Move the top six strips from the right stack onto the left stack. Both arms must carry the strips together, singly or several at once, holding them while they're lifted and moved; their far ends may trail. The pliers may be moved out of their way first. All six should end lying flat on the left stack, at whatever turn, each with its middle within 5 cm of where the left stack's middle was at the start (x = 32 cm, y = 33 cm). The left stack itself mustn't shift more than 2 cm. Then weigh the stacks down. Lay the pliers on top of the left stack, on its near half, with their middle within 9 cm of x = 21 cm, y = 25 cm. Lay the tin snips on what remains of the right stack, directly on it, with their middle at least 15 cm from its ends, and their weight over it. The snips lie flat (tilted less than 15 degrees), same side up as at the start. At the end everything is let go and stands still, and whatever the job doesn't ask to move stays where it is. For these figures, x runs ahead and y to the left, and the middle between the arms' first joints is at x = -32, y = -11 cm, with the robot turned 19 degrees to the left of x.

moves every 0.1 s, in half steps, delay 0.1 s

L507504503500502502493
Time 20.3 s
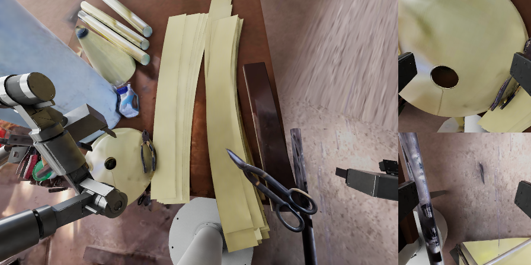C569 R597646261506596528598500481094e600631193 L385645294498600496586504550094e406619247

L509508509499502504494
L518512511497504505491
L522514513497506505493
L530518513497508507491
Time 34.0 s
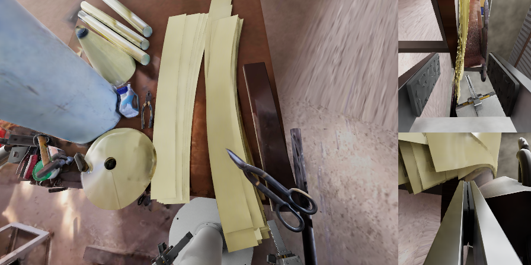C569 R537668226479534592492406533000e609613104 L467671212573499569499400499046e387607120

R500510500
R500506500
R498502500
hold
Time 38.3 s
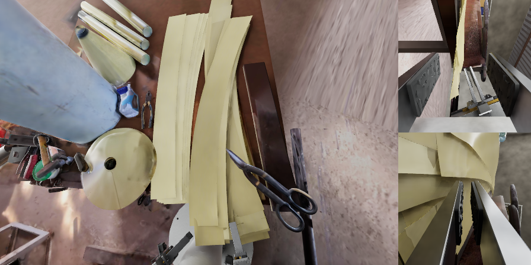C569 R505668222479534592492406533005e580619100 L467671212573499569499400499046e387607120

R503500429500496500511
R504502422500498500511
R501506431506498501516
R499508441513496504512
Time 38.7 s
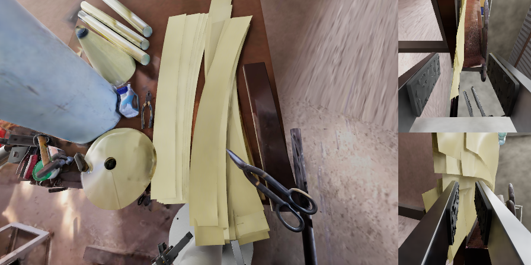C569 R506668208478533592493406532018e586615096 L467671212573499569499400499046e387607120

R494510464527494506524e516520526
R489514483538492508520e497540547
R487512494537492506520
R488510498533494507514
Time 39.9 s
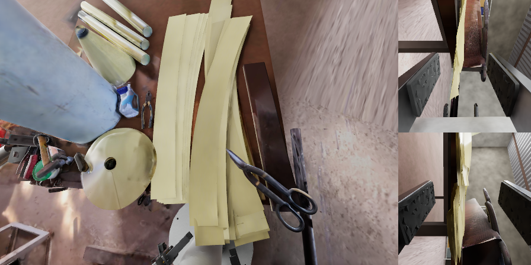C569 R504672200470500596500400499061e584623106 L467671212573499569499400499046e386607120

R498500511 L505500503
R495500519500498500500 L507500507
R488500538500494500500 L519498515500502500500e475516510
R482500555500492500500e484504503 L528498522e468524517
R476498565500492500500e472504502 L532500525500504500500
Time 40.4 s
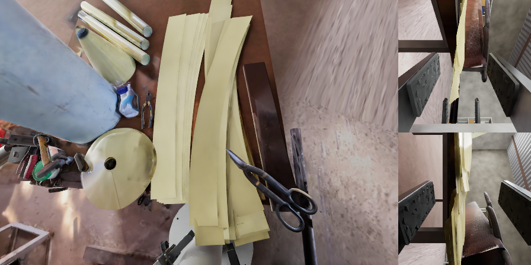C569 R502672206468499595500400500061e584625108 L470671213573499568499400499046e385609122

R469500562500492498500 L539498530500504500500
R462498557500492500500 L542498532500504500500
R462496557500492500500 L540498532500504500500e491528530
R466496544500494500487e472510513 L535498529500504500500e485530531
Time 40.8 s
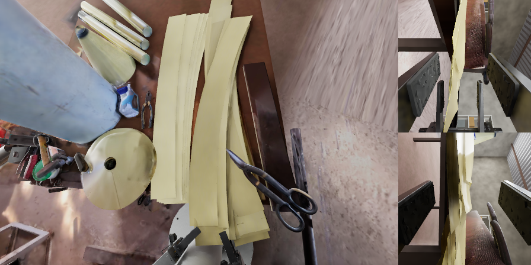C569 R496673217462500593500400500061e580627111 L477671218575499566499400500046e384613126

R471494535500496500487e468504505 L530500524
R481494519500496500492 L523498517500502500500
R491496509 L514498512e486516516
R499498504500500500460 L505500505500502500460e484512513
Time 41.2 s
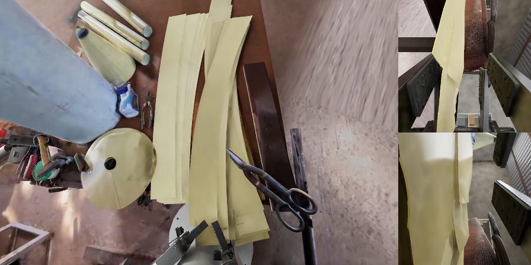C569 R490671224459500591500400500048e576629113 L483671224576499565499400500046e383618130

R500500500500500500460e489496494 L500502500500502500460
R500500500500500500471e491496493 L500500500500500500472
R500502500500500500490 L500498500500500500492
R500502500500500500493 L502500500500500500493
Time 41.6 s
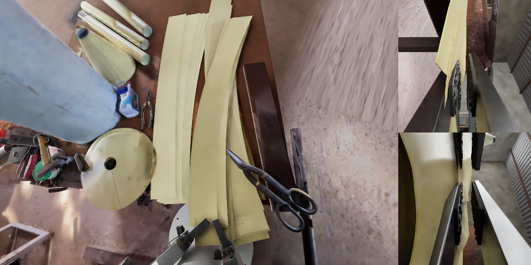C569 R490671225459500591500400500007e575628113 L484671224577500564500400499007e381619132

R500500500500500500494 L500500500500500500493
R500500500500500500494 L500500500500500500493
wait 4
R500498500 L498498500
R500494500502500500494 L498494500502500500494
R498490500506500499494 L498490500506500499494
R496486501508500499494 L498484500508500499494e485508508
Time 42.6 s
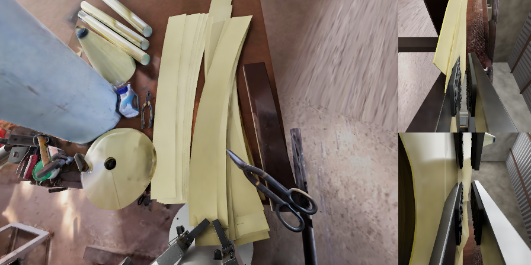C569 R490671225459500591500400500007e575628113 L484671224577500564500400499007e381619132

R496478503510500496494e485498494 L496478503510500498494e479508509
R496474503512500496494e483496493 L494474503514500498494
R493472505512500496494 L493472505514500500494
R489472508512500496494 L489470508512498500493
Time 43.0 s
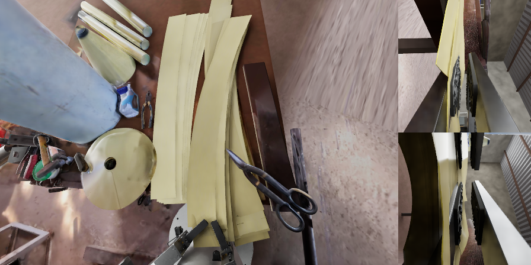C569 R489668225458495591500400495008e573628112 L483668224577496564498400496007e379620133

R482466517510498496493 L482466515508496501492
R475464524505496495492 L475464522506494501492e471498497
R470462529503494495492 L470462527504494501492e465498495
R469460531503494495492 L468460529504494501492
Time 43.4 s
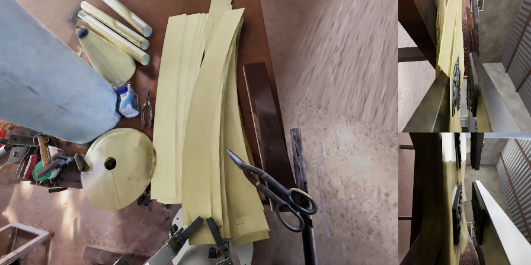C569 R485662229456492589501400492009e572629114 L478662228575493566498400492008e375619132

R467460536503494495492 L467460532502492502492
R467462536503494495492 L467460532502492502492
R468464538503492495492 L469462533502492502492
R470466539503492495492 L469466537502492502492
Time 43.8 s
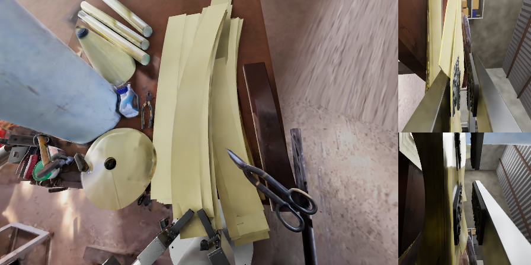C569 R478655236451493587502400493009e569630117 L471655235571494570499400492008e371618130

R472472543503492495492 L472470539502490502492
R473474545501490494492 L472474541500490502492
R473476547501490494492 L472474543500488502492
R473476547503490495492e504520552 L474474543502488502492
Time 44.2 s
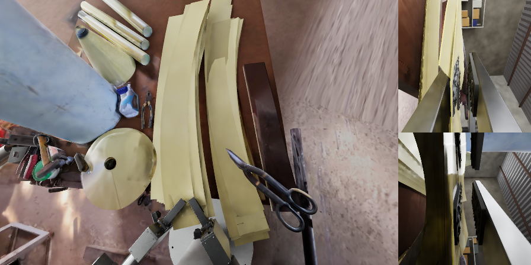C569 R471650245445494583502400495009e568633124 L465650243566495575500400494009e370617129

R475476545503490495492e507520554 L476476540502490502492
R478478542503490495492 L478478538502490502492
R483484531503492495492 L482482529502492502492
R487486522503496495492 L487484520502494502492e493506507
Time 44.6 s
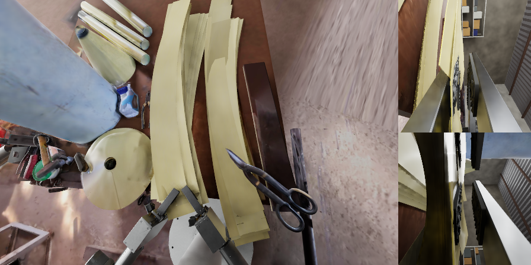C569 R466646253439495579503400496009e568637133 L460646251560496580500400495009e372617129

R494490513505498495492 L493488509e489506508
R499494504505500495492 L498494502
R502494502506500497492 L500494502
R500496500506500497492 L502494500
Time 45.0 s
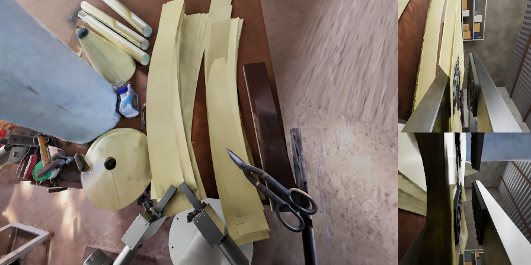C569 R465645255437495578503400496009e568638136 L459646253558496581500400495009e371617130

R500496500505502495492e495498497 L502494500
R502496500503502495492 L500494500
L500496500
hold
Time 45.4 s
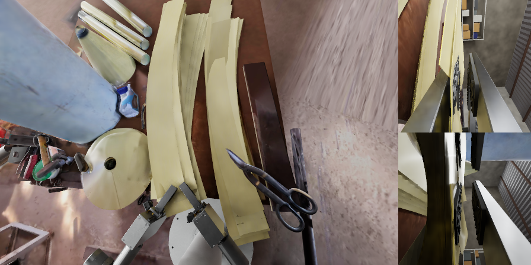C569 R465645255438495578503400496009e568638136 L459645253558496581500400495009e371618130

hold
hold
hold
hold
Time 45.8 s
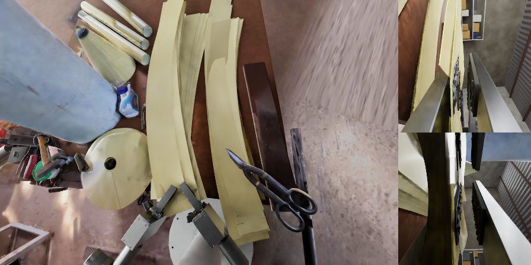C569 R465645255438495578502400495009e568638136 L459645253558496581500400495009e371617130

hold
hold
Re521506519
Re543510540
Re551512553
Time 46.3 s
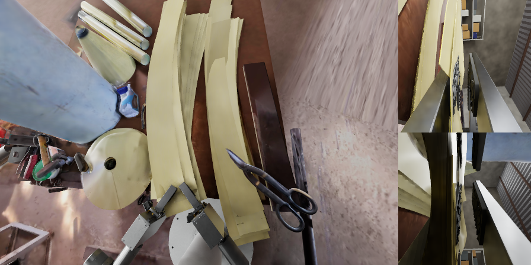C569 R465645255438495578501400494009e570638138 L459645253558496581501400494009e371617130

hold
hold
R498492498
R498492498
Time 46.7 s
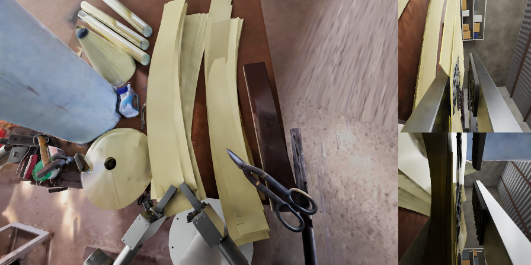C569 R465645255438495578501400495010e574639142 L459645253558496581501400495009e371617130

R500494498
R500496500
hold
hold
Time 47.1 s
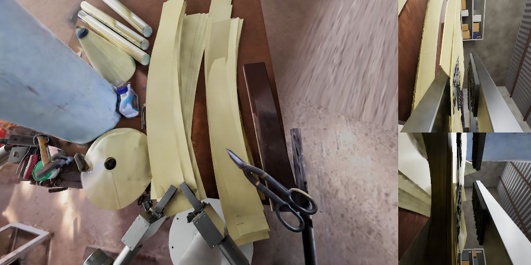C569 R465645255438495578501400494010e575639143 L459645253558496581501400494009e371618130

hold
hold
R498504500 L498504500
R496508499 L496508501
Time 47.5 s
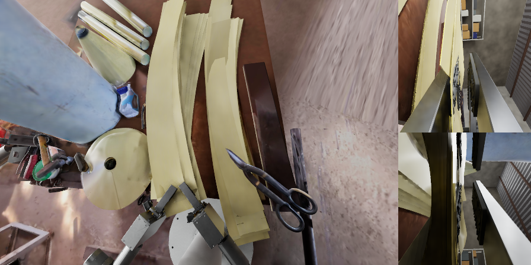C569 R465645255438495578501400494010e576640144 L459645253558496581501400494009e371618130

R494518499498500500491 L494518501496502499491
R492526499496500499491 L492528499494502499491
R490534500494502499491e486500498 L492536499494500499491
R492540499494502499491 L492540499494500499491
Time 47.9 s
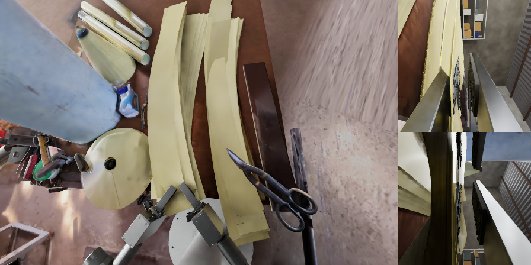C569 R464649255438497578501400497010e576640146 L458649253559498581501400497009e370618131

R496542501494500499491 L494542501494500499491
R498542500494500499491 L498540502494500499491
R498542500492500501492e492500501 L500542500492500499491
R500538500492500501492e489500498 L500540500492500499492
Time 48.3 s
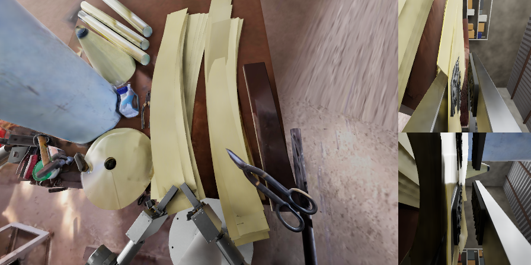C569 R463656255438500579499400499009e575640147 L457656253559500581500400500008e370620132

R500530498494500501493 L498530500494500499493
R500522500494500503494 L498522500
R500510500 L500514500
Re493498493 L500506500
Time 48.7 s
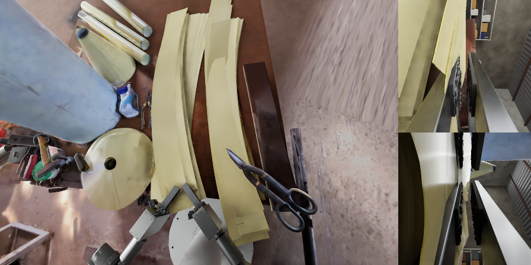C569 R463662255438503579499400503007e574640148 L457663253559502581500400503007e371621134

hold
hold
hold
hold
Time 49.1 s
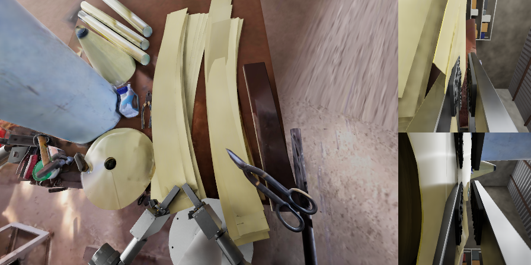C569 R463663255438503579499400503007e573640147 L457663253559502581500400503007e371621134

R500502498498500500519 L500502500498500500514
R501502494498500500519 L500502500498500500511
R506502473498500502510
R511500454500498502500
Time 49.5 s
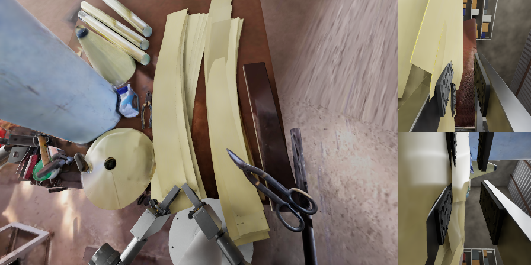C569 R463662254439503579499400503025e574640146 L457663253559503581500400503019e371621134

R516502435502498502500
R518504424502498500500e531488451
R518506422502496500500e525484443
R518504424
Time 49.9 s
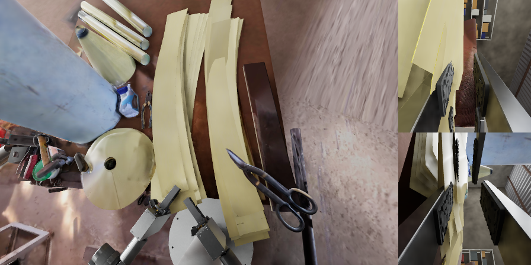C569 R466662241437501578500400501025e580638139 L457663253559503581500400503018e371621134

R514504445502498500492
R508504464500498500492
R504504489500500500479e492494477 L500498498
R500502502500502502481e480496479 L499500496
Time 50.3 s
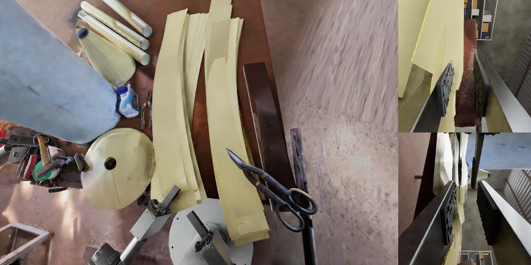C569 R469663231436500577500400500010e583636133 L457663253559503581500400504018e371621134

R499502516 L502500486
R498500529498504500500 L504500475
R499500531e475502498 L504502463
R498502525 L505502457
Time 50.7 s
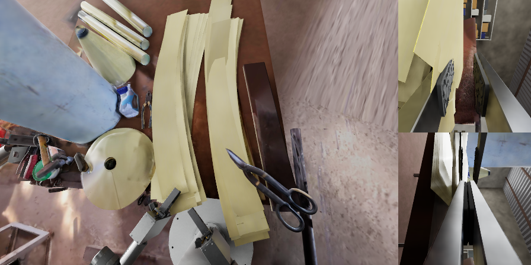C569 R468663234437500578500400500000e580636132 L457663250559503581500400503018e372619132

R499508516 L507508452
R500514512 L505514453
R501518508e486502502 L506518450
R501520506e484500499 L506520450
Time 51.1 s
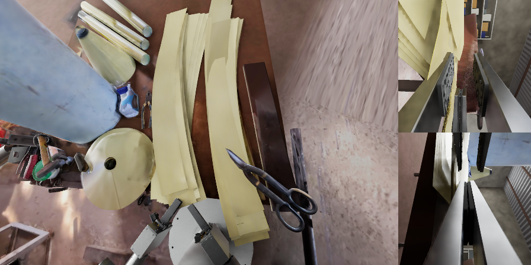C569 R468665237438500578500400500000e578637133 L459665240559503581500400503018e374615126

R501514504 L506514450
R500508502 L506508448
L504504461
L504504473
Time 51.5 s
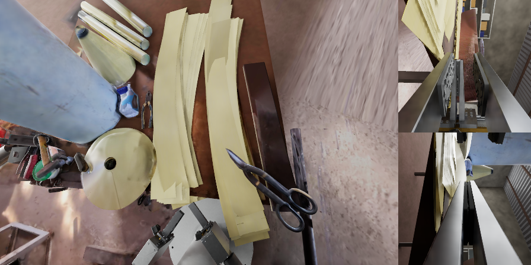C569 R468668238438500578499400500000e576637133 L460666230559502581499400502018e377611123

Re488498490 L502504486
Re488498490 L499502496e492502501
Le490502502
hold
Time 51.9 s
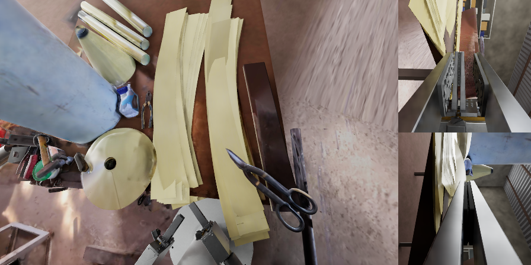C569 R468668238438500578500400500000e575637132 L460666228559502581499400502018e377610121

hold
hold
R502494498 L500494498
R502488498 L497486496
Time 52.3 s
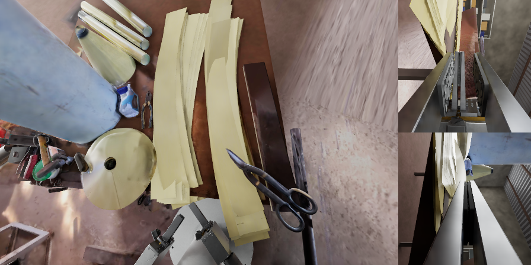C569 R468668238438500578500400500000e575637132 L460666228559502581499400503018e376610122

R521462493499510520500 L489472482512512500500
R541438487498518539500 L483464468524524500500
R561426486498524549500e493486459 L478456461533536503500
R575420490498528553500e484482452 L475448459539542504500
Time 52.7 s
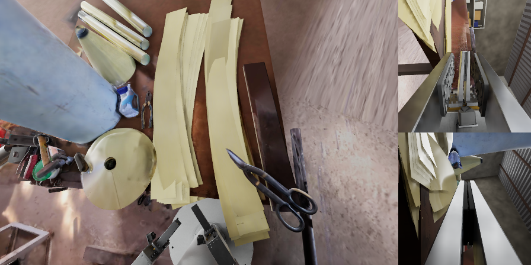C569 R474658237446490584519402500000e576635128 L458660223568493573500400491018e365611124

R592422495498530553500 L474448462539546506500
R604426502497530555500 L474450466537548506500
R616438518492532554500e476478453 L475456480538550508500
R625450533490534552500e468476450 L476460490536550512500e391516615
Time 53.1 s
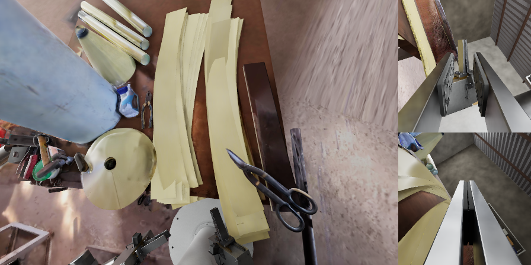C569 R495642237473476593556417494000e573632120 L453649215588480542495407465018e339616140

R627460549486534549500 L479468509535550517500e398512634
R623466559481534548500 L482478525534550521500
R617478571477534546514 L481494558533546527505
R610488578475534545510 L478506580531544531505
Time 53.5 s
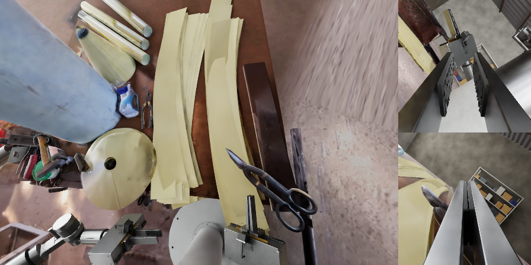C569 R521634249506483598579441485004e563627112 L449643218599486503490416446019e318618171

R596496580470534543512 L478522605531538540505
R584502580470534541508 L479534621530530546500
R569510576469530533513e290426552 L477538633526520550500
R558516572468526527510e337446581 L476540640525514553500e498436664
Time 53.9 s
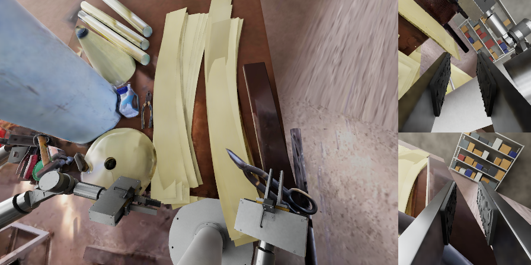C569 R538633264528506596588459477019e535619112 L445648236597513479496424435025e307613210

R546518570467516521512 L476538644523502553506e510440636
R538522573462508516510e519566617 L479534647520494551506
R528522575455496511513e567596639 L479528647516484550505
R519516568457486507510 L483522648512476549500
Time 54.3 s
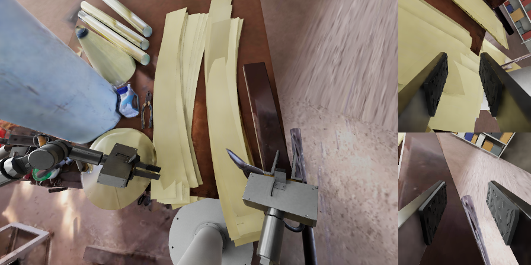C569 R549639279537539584590463478041e520620134 L440657269581556482526439425031e310600242

R518510548454478501512 L487516648510470547505e566514558
R516504536451474500510e561540668 L489512650509464545500e585534549
R510498515451470500513e571528669 L492508643507458541500
R512496498451468498510 L494504639504456538500
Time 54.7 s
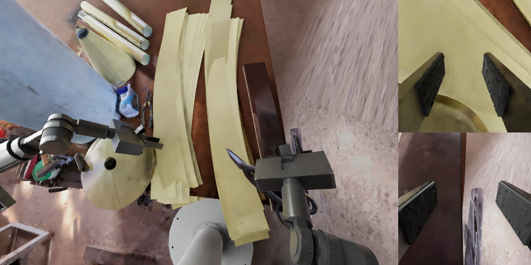C569 R552642287522568570591461509060e531631167 L436662299558582503563458435037e324600256

R501494469452470502512 L489502633500456536505e613512561
R492488449452470502509e557484631 L484502628496454537505e625508559
R480490426450470502507e567486615 L474504618492454536500
R480490414451470500505 L465506611487454534500
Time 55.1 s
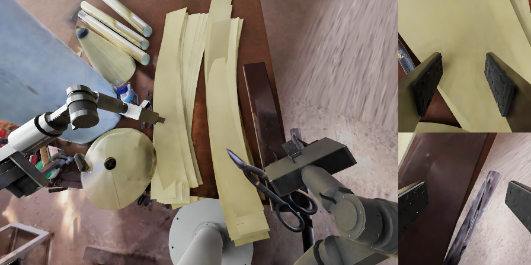C569 R550641279508589544585471544076e540629194 L432664327529595516590479462041e346601269

R466496402454472501500 L445498602482452529500e602454557
R459500397454474501500 L432490594477452524500e598442553
R461498405458480503500e509486533 L425484577476458516500
R464494417464484502500e500488522 L425478563477464510500
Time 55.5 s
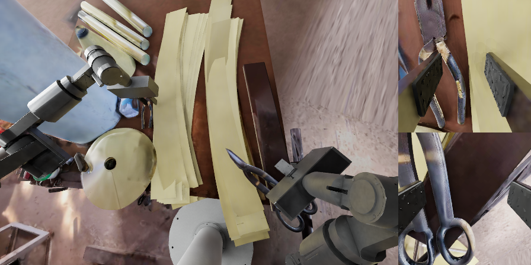C569 R543640258501599512573491568079e544626207 L419664348503600507600497497041e366590281

R481496454482492501500 L459484535486480504500
R494500489 L492490511
hold
hold
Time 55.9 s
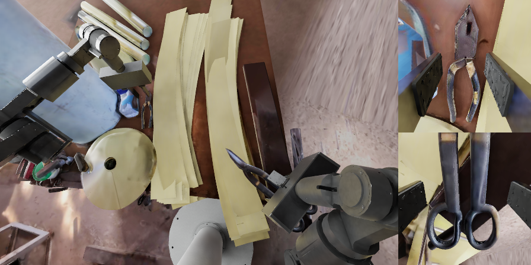C569 R539640250500600500568500573079e544624209 L412662354500600499600500510041e373581287

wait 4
R500504500 L500506500
R500508498 L500512500
R500518498 L502524502
R500526498 L502534502
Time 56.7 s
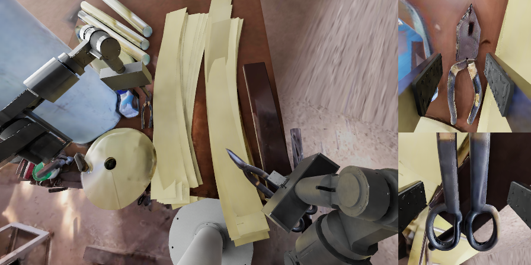C569 R539641250500600500569500572080e544625208 L411664354500600499600500510041e373581287

R498530498 L500538500500502500500
R497532496 L500538500
R499528496 L500530500
R500524498 L500524500
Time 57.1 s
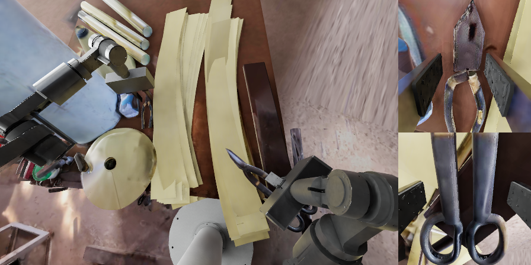C569 R539647250500600501569500572080e543627203 L411671354500600499600500509041e375583286

R500516500 L500516500
R500510500e514506498 L502510500
R500504500500500500460e515504504 L502504500500500500460
R502500500500500500460 L500500500500500500460
